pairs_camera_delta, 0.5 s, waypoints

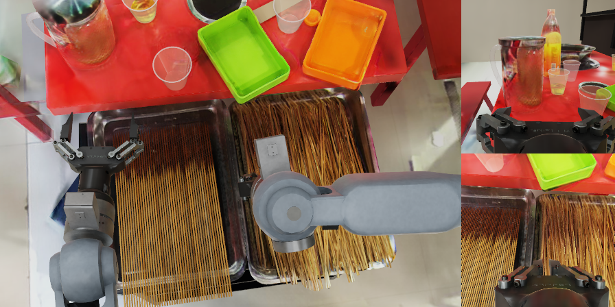R 48 41 1167, -10 -10 99, 98 -18 8, 11. L -223 -72 1132, -1 -84 54, 100 0 2, 103. Camera 1287, 0 -28 -96

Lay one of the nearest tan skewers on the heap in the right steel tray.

R: position x=-69 y=+46 z=+70 rotation rx=-21.9 ry=+5.7 rz=+1.0 grip=-1
